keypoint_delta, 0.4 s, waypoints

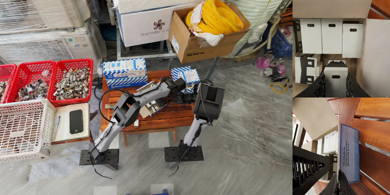R 141 918 482, -86 48 18, 51 78 35, 1. L 82 926 466, -14 97 18, 82 1 57, 22. Camera 983, -1 88 48, 100 1 0

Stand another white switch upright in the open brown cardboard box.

R500500500502504501498496498 L502513500496499497509500506
